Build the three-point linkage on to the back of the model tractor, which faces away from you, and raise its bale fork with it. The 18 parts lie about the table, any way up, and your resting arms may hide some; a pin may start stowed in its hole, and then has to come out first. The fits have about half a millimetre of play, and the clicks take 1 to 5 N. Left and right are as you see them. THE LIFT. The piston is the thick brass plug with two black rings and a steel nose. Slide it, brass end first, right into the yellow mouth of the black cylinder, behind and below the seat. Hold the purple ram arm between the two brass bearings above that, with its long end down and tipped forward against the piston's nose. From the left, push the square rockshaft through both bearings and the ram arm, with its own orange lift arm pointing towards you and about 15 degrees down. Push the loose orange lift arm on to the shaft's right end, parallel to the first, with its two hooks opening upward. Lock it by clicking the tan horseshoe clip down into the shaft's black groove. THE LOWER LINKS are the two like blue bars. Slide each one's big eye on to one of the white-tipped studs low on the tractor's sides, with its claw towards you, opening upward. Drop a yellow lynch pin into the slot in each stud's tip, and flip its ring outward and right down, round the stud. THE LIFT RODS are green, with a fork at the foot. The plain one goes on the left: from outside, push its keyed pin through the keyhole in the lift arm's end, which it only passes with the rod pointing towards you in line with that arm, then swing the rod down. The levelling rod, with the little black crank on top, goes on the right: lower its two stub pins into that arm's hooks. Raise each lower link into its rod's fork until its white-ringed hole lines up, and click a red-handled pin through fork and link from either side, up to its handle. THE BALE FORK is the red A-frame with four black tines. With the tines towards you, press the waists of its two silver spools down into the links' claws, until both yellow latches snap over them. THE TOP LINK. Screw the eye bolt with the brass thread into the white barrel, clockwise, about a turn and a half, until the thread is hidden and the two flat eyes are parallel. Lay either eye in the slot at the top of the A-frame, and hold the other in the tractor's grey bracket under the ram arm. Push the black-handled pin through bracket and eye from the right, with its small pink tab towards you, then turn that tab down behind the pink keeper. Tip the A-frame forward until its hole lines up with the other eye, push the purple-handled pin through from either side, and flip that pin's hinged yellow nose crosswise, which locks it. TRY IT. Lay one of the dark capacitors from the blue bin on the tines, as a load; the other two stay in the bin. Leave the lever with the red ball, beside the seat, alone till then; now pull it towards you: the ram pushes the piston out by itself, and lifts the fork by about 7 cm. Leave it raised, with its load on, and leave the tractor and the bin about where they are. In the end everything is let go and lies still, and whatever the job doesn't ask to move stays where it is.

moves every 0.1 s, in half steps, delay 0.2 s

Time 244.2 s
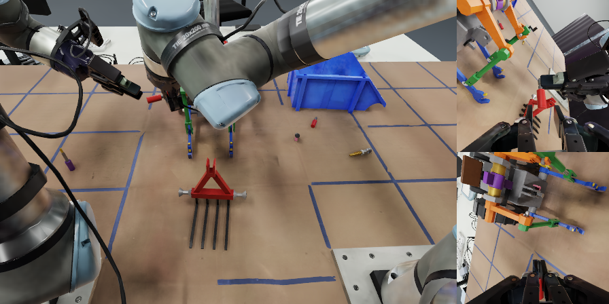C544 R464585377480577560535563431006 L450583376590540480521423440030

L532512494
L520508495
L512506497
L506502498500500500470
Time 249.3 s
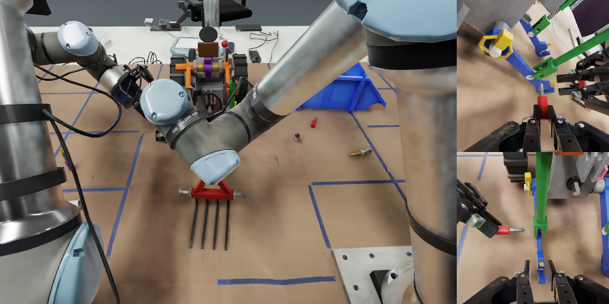C544 R470627384497581559600500506026 L453626396573550454504430429014

R505544528
R503538524
R501532522
R499522514
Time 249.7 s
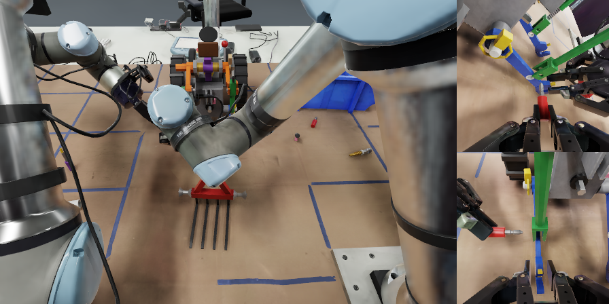C544 R471632387496581559600499508026 L453626396573550454504430429014

R499514510
R500506504500498500474
R500502500500500500474
R498500498500500500474
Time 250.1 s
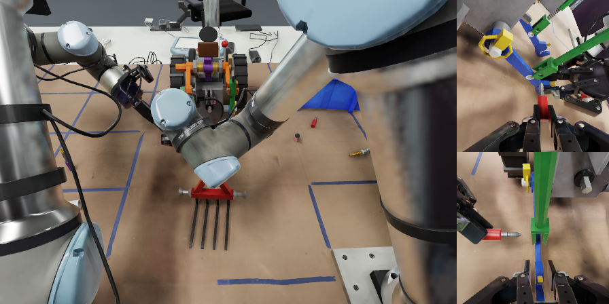C544 R471635389496581559600499508026 L453626396573550454504429429014

hold
R500500498500500500481
R500500498500500500490
R500500498500498500490
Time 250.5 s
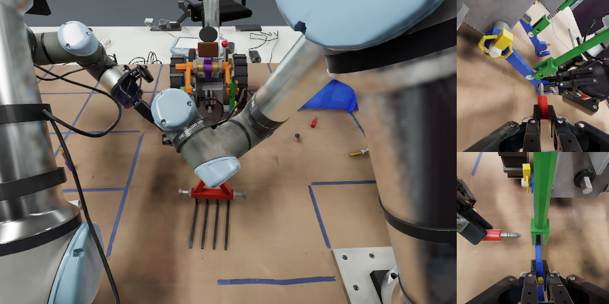C544 R471635389496581559600499508011 L453626396573550454504429429014

R500500498500498500490
R502498498498498498490
R502498498496496498490
R504494498492496498490
R504492496490496499490
R502488496488496499490
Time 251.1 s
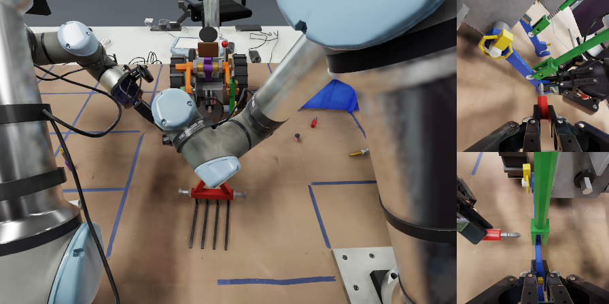C544 R471634389496581559600499509011 L453626396573550454504430429014

R502486496486498499490
R500486496486500499490
R500484494486500499490
R498482494482502499490
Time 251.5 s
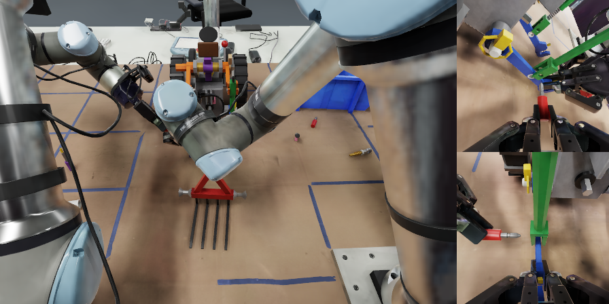C544 R472633389495583555599499511011 L453626396573550454504430429014

R496480494480504501490
R494478494478506501490
R494476494478508501490
R492476494478508501490
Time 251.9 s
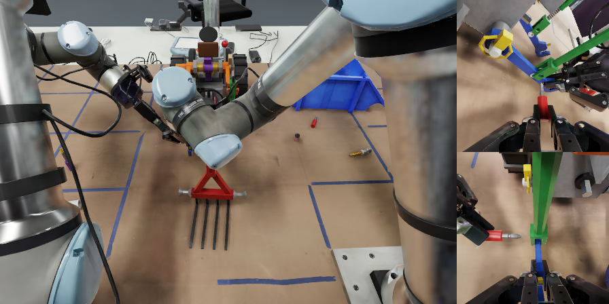C544 R471631388496587549599499510011 L453626396573550454504430429014

R492476496478508501490
R494478496480508501490
R494478496482508501490
R496484498486506501490
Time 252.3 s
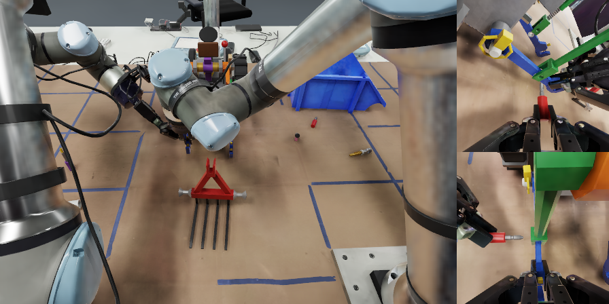C544 R471629387497591541600500507011 L453626396573550454504430429014

R498488498492504500490
R498492500
R498496500
hold
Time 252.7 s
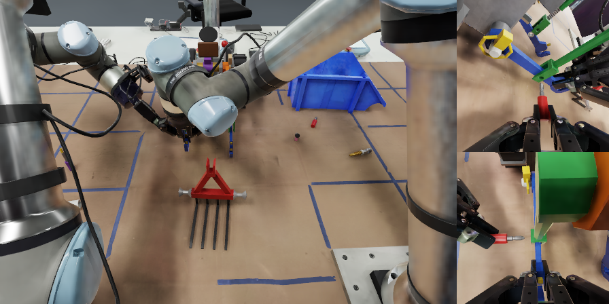C544 R470627387498593536600501505011 L453626396573550454504430429014

hold
hold
hold
L502500500
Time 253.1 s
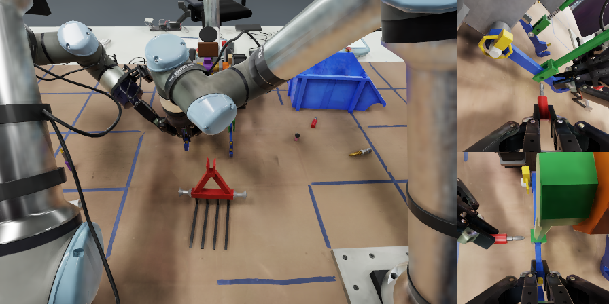C544 R470627387498594535600500504011 L453626396573550454504430429014

L504500500
L506500500500500498490
L508500500
L510500499500498496490
L510502499
L508502498
L508502498
L508502498
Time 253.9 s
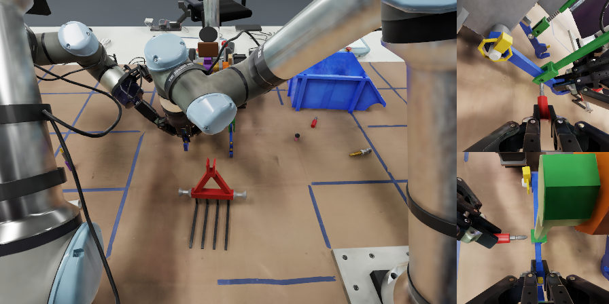C544 R470627387498594535600500504011 L454626397574550455504430429014

L508502498
L508502498
L510502499
L508502498
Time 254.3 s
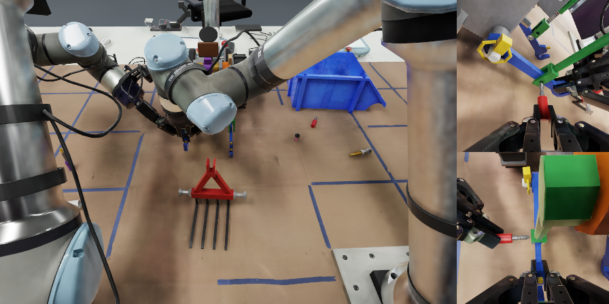C544 R470627387498594535600500504011 L455626397575549455504430429014

L508502498
L508502498
L506502498
L506502498
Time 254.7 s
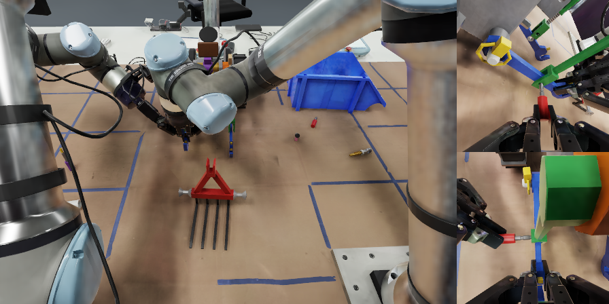C544 R470626387498594535600500504011 L456626397575549455504430429014

L506502498
L504502498
hold
hold
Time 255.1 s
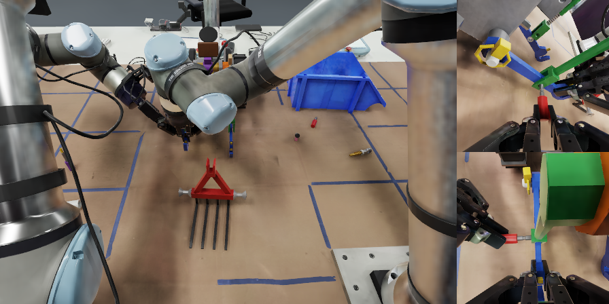C544 R470626387498594535600500504011 L457626397575549455504430429014

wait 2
L500502502
L500502504
L500500504
L500500506
L500498504
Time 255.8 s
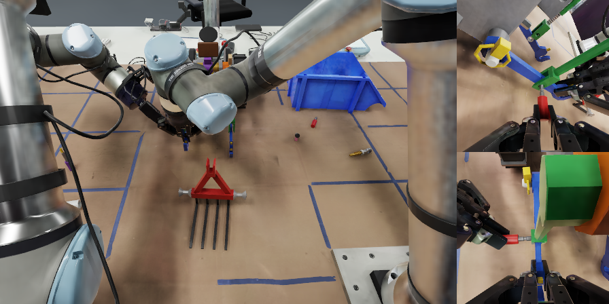C544 R470626387498594535600500504011 L457626397575549455504430429014

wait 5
L502500500
L504500500
L506500498
L508500498
L508500500
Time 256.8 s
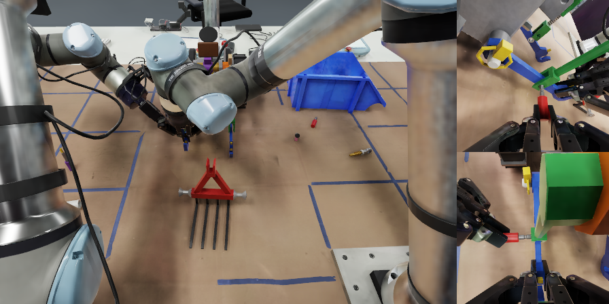C544 R470626387498594535600500504011 L457626397575549455504430429014

L508500500
L508500500
L508500500
L508500500
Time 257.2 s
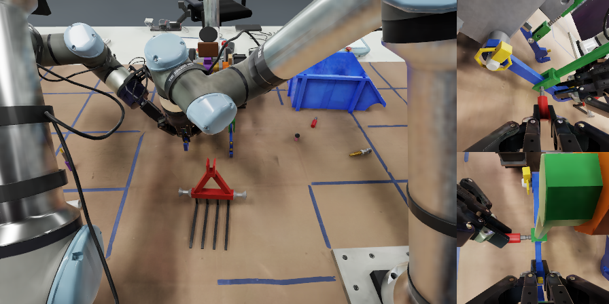C544 R470626387498594535600500504011 L458626397575549455504429429014

L508500500
L508500500
L508500500
L508500500
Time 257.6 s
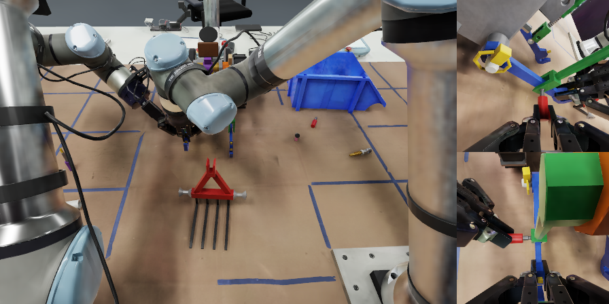C544 R470626387498594535600500504011 L459626397575549455504429429014

L508500500
L508500500
L508500500
L508500500
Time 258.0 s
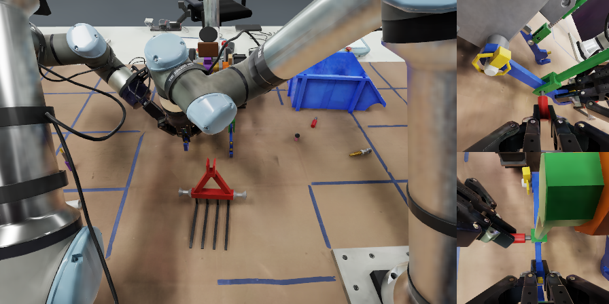C544 R470626387498594535600500504011 L460626397575549455504430429014

L508500500
L508500500
L506500500
L506500500
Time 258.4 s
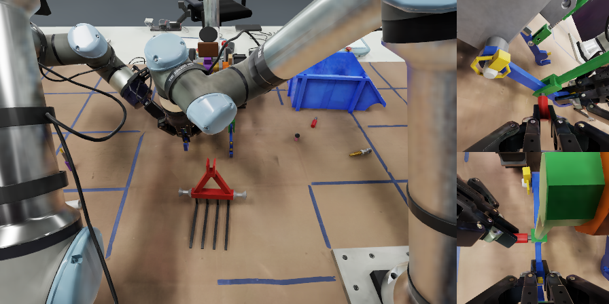C544 R470626387498594535600500504011 L461626397575549455504430429014

L506500500
L508500500
L508500500
L508500500
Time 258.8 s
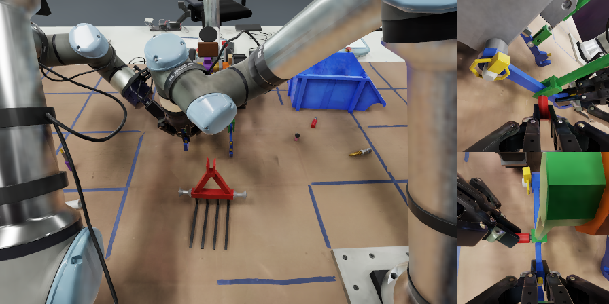C544 R470626387498594535600500504011 L461626397575549455504430429014

L506500500
L506500500
L500500500
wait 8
L502500500
hold
hold
hold
hold
hold
R500498500500500500514 L502500500500498500514
R500498500500500500514 L502500500500498500512
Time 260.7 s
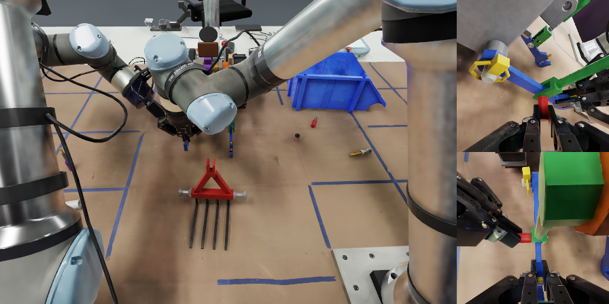C544 R470627387498594535600500504011 L462626397575549455504430429014

R500498500500500500514 L502500500500498500512
R500498500500500500514 L502500500500500500512
R500498500500500500514 L500500500500500500507
hold
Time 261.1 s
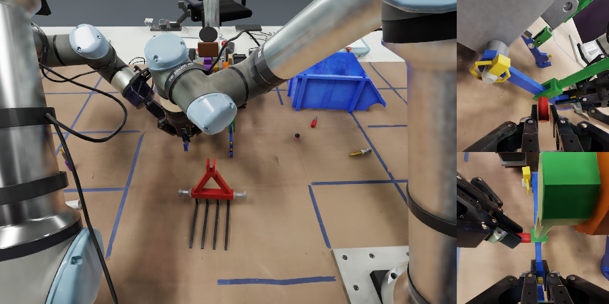C544 R470627387498594535600500504018 L462626397575549456504430429022

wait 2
R500492498 L496496502
R502486496 L492494506
R505472490 L479484511
R509458484 L467478516502500502500
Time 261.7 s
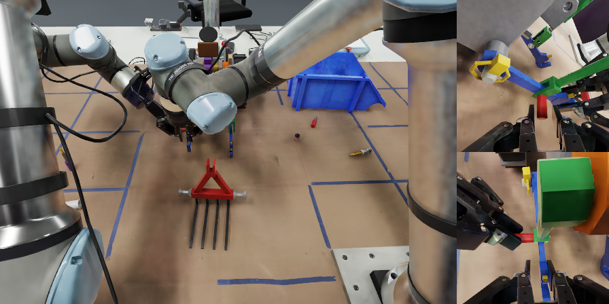C544 R470626387498594535600500504025 L462626397575549456504429429026

R529444479500504500500 L451462512510496505500
R549434475502506500500 L440448505518492509500
R588432472504512498506 L427430484531486514500
R619432476506516498506 L420416466543480518500
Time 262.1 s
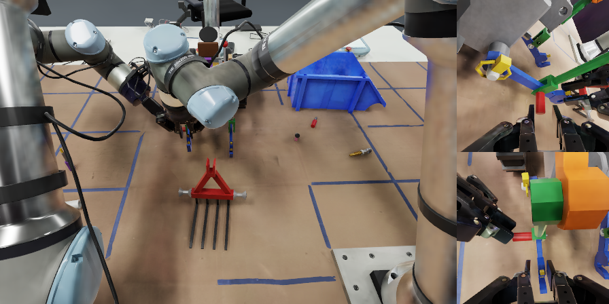C544 R471621385498594535600501504025 L459624399575550457505430428026

R651444486506520496506 L413402443557472525500
R670454495508522496506 L410394427567468529500
R684476513508524496500 L408388417572466534500
R691492530510524497500 L408388411574464538500
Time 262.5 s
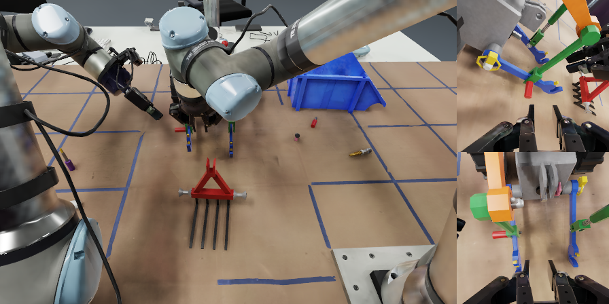C544 R484613383501593537600500498029 L449614396574561472515444419026

R694512550510524497500 L416396416568468536500
R695528566512524497500 L424406420562470535500
R696538576512526497500 L439426437551476529500
R696544582512526497500 L453442449539482522500
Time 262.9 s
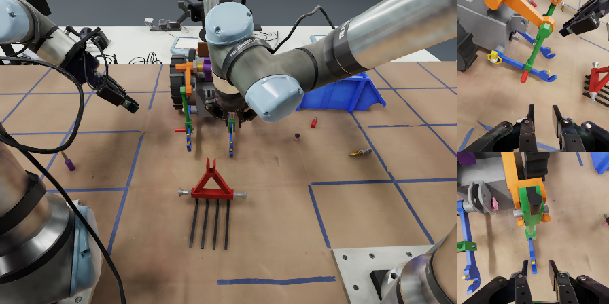C544 R506611386506591540599499488031 L439600386566575502533474409026

R696546586512526499500 L468464466525488515500
R696548586512526499500 L481480479516492509500
R696552586512526499500 L489490489508496504500
R696552586512524499500 L494496496
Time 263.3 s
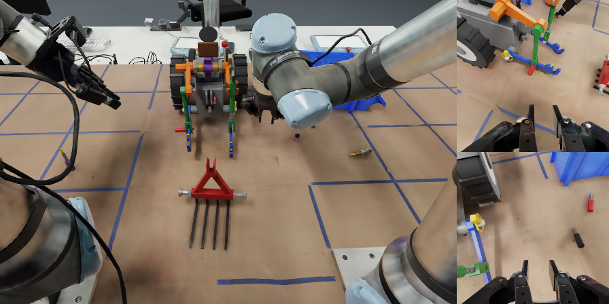C544 R529615396511589545597499478031 L432592379557579522543494410026

R682548579512522499500
R668546573510520499500
R635536557508518498500
R606530546506514498500
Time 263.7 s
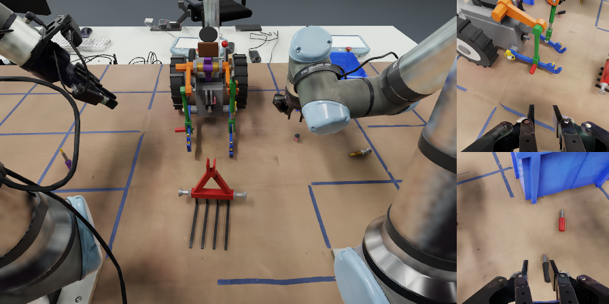C544 R552621407516586548595500468031 L431591378556580524544497410026

R571522528504510498500
R543516516
R524510507
R512508503
